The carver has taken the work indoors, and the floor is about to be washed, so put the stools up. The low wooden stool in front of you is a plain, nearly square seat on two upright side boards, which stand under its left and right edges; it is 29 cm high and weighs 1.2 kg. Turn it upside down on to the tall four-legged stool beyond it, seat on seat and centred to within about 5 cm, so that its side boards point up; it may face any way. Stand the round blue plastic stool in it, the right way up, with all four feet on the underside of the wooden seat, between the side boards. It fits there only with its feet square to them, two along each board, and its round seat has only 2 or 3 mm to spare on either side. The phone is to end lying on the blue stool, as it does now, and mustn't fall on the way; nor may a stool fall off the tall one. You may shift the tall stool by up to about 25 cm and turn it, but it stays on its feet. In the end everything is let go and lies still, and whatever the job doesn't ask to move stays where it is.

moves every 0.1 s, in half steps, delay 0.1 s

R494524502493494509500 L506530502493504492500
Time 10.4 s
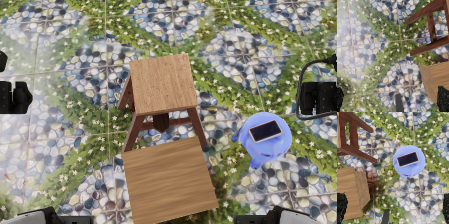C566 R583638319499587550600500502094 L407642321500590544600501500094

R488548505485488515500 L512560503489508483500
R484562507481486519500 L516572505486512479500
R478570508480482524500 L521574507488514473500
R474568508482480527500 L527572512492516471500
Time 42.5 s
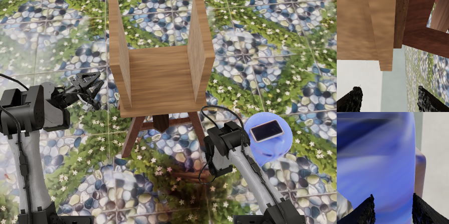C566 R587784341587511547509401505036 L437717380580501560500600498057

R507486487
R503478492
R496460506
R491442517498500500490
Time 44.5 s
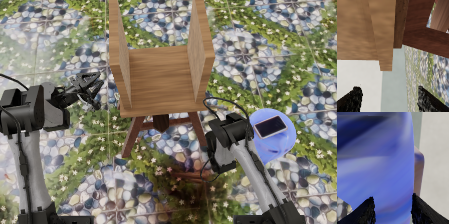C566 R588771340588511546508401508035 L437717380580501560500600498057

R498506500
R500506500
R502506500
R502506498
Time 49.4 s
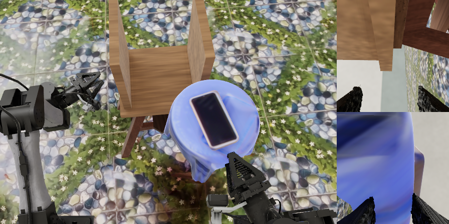C566 R531651288459504591496400503035 L437717380580501560500600498057

R412436474496482526490
R414436478494486530490
R415436482494490530490
R413440486494492532490
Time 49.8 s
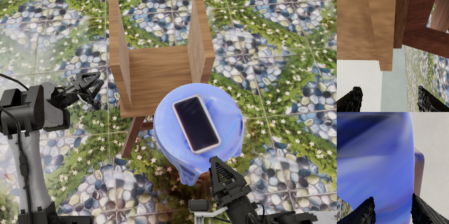C566 R522652287459505591492400502035 L437717380580501560500600498057

R413446490494494532490
R420456502494502530490
R426464509496508526490
R437468521498512526490
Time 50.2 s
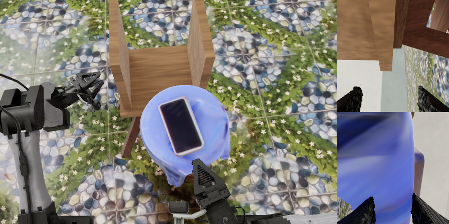C566 R513654286463505593489401501035 L437717380580501560500600498057

R446472526498514526490
R452472524498510526490
R453470521498506524490
R457470517498502524490
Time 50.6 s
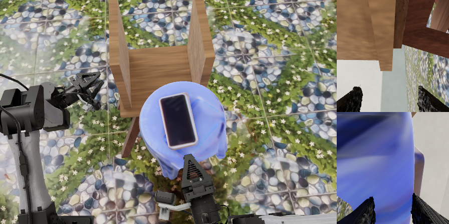C566 R510657290475504597488401501035 L437717380580501560500600498057

R457472515498500522490
R457474515497498520490
R455476515499496518490
R455478515499496518490
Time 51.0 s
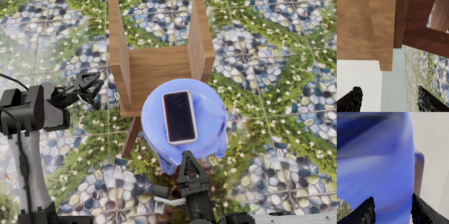C566 R509658292481503598489401501035 L437717380580501560500600498057

R455480515499496516490
R457478511499492514490
R458474507499490514490
R458470505499488514490
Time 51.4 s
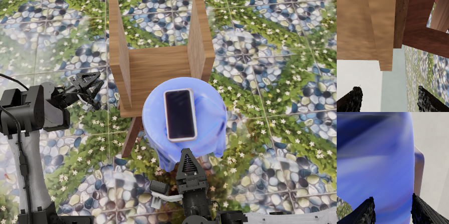C566 R509659294485502599491400501035 L437717380580501560500600498057

R458472503499488512490
R456474503499488510490
R456474503499488510490
R460478503499488510490
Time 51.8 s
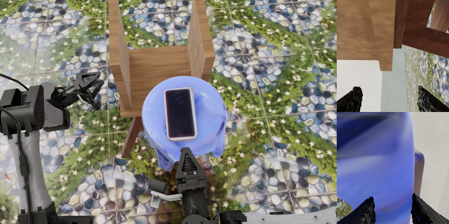C566 R508658294486502599493400501035 L437717380580501560500600498057

R468488500498486506490
R476498498498486502490
R480502497498488500490
R486502497498492500490
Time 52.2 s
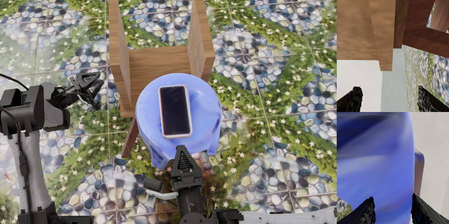C566 R505655294483502599497400501035 L437717380580501560500600498057

R492500499
hold
hold
R502504500
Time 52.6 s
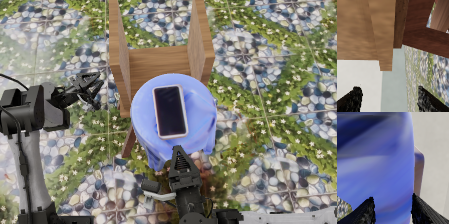C566 R503655294480502598497400502035 L437717380580501560500600498057

R502504500
R502502500
hold
hold
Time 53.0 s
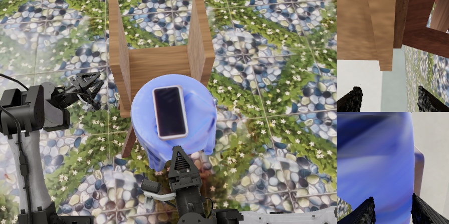C566 R503656294480503598496400502035 L437717380580501560500600498057

hold
R485508513502508504490
R468520526503516508490
R457528541503522510490
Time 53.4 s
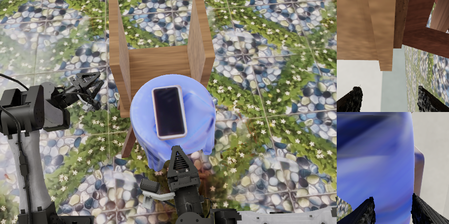C566 R501657295481503598496400502035 L437717380580501560500600498057

R459524547503524514490
R470512554503520518490
R478508560503516518490
R485508565505510514490
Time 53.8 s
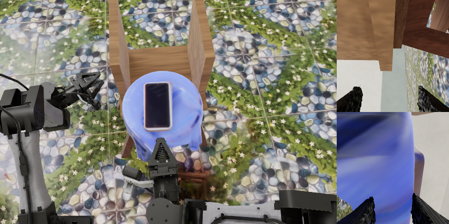C566 R493664303491503600496400502035 L437717380580501560500600498057

R483510569505504510490
R477506570505498508490
R475498570505494508490
R475486572505492510490
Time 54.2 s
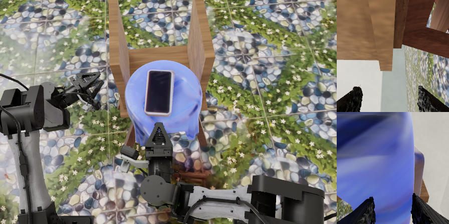C566 R492668315498502600499400502035 L437717380580501560500600498057

R477482572507490510490
R479478574507490510490
R477478572507488510490
R475476572509488509490
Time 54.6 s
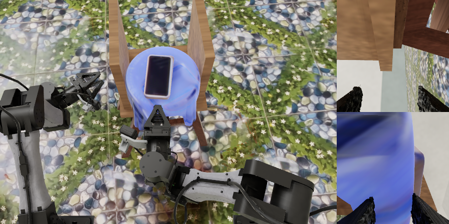C566 R491668328499502600501400502035 L437717380580501560500600498057

R475474572509488509490
R477476572511490509490
R479472572511490509490
R480474564513490509490
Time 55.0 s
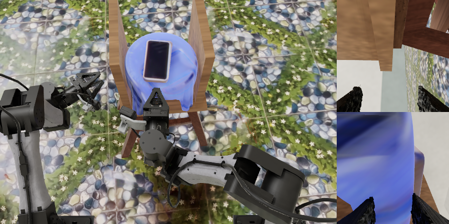C566 R490668341500501600503400501035 L437717380580501560500600498057

R482472555513492511490
R485480543513492511490
R484484533513492511490
R488488523513492511490
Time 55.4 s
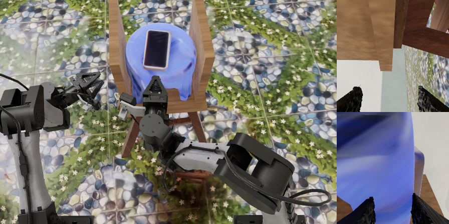C566 R489670351500501600504400501035 L437717380580501560500600498057

R487488519515494513490
R491488511513494511490
R492496507511494507490
R496502504506494504490
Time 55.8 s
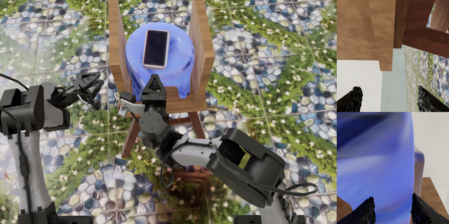C566 R489673353500500600503400500035 L437717380580501560500600498057

R496506502504496502490
R498512502502496500490
R498516502500496498490
R500522502498498496490
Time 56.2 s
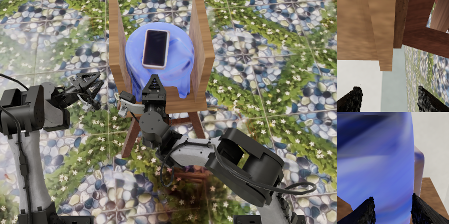C566 R489673354500500600503400500035 L437717380580501560500600498057

R500528502497498492490
R500530502495498492490
R500530502495498492540
R502528502496498494540
R502528502496498494540
R502534500495496492522
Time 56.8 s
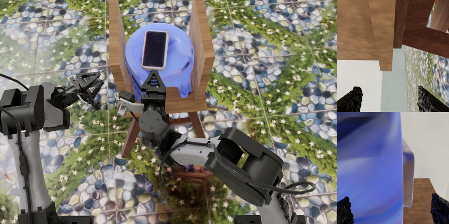C566 R488672354500499600503400499075 L437717380580501560500600498057

R504538498495496490517
R504538498495496490507
R504538496493498490500
R502530496495498492500
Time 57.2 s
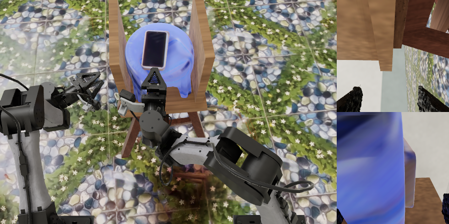C566 R489674354501500600503400500093 L437717380580501560500600498057

R500518496498498494500
R498510496
R498504498
hold
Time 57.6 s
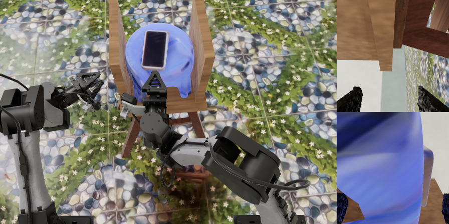C566 R489677354500501600500400501093 L437717380580501560500600498057

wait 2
R499500486
R500502472
R501504458
R498496450
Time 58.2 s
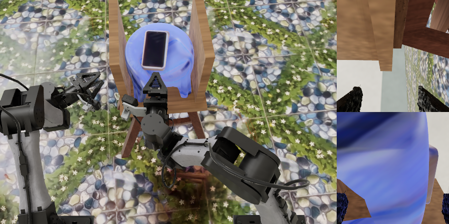C566 R490679353499502600499400502093 L437717380580501560500600498057

R496484440
R502474438502504506500
R508464437505506508500
R510452441507506512500
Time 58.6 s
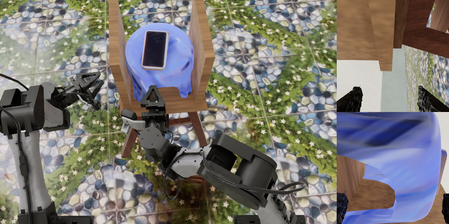C566 R488684344496505600494400504093 L437717380580501560500600498057

R511444451507508514500
R511440459507508514500
R512442467507508514500
R512444471505508512500
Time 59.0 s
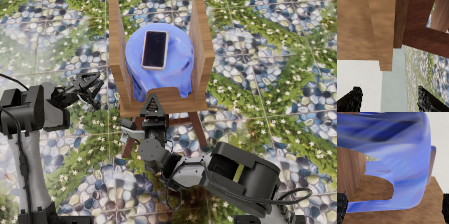C566 R488682338496504600494400504093 L437717380580501560500600498057

R510448473505508512500
R508450473505506510500
R508454473503506510500
R510456473503506508500
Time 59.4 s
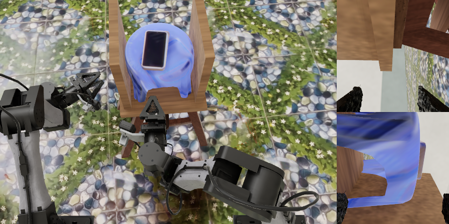C566 R488679335497503600496400502093 L437717380580501560500600498057

R511458479503506508500
R511464483502506506500
R509470489502506506500
R509470489502506506500
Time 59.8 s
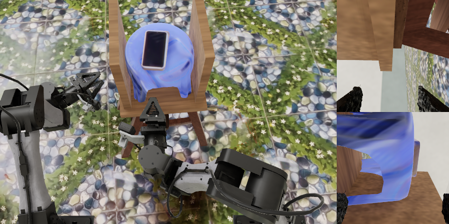C566 R488678333497502600497400502093 L437717380580501560500600498057

R507470489502506506500
R507470489502504506500
R505472492500504506500
R506482494
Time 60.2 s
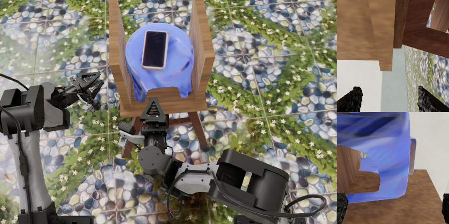C566 R489676332498501600499400501093 L437717380580501560500600498057

R504496498
R500506500
R498508500
R498506500
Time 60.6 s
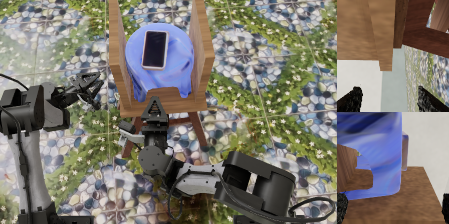C566 R489674332500501600500400501093 L437717380580501560500600498057

hold
hold
hold
hold
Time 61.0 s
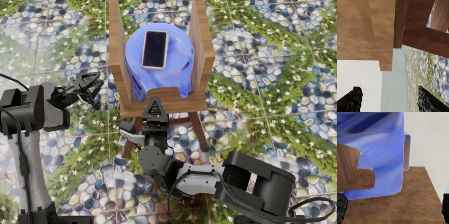C566 R490674332500502600500400502093 L437717380580501560500600498057

hold
hold
hold
hold
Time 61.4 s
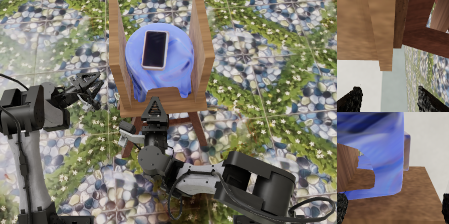C566 R490674332500502600500400502093 L437717380580501560500600498057

hold
hold
hold
hold
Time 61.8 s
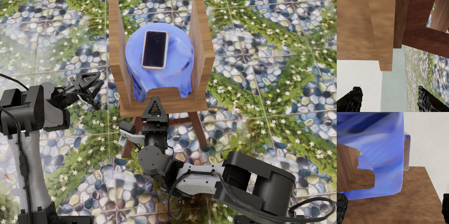C566 R490674332500502600500400502093 L437717380580501560500600498057

hold
hold
hold
hold
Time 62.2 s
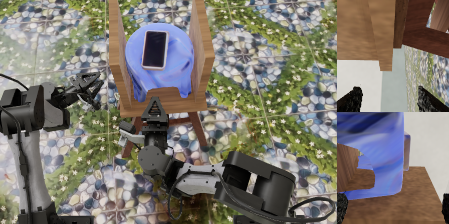C566 R490674332500502600500400502093 L437717380580501560500600498057

done
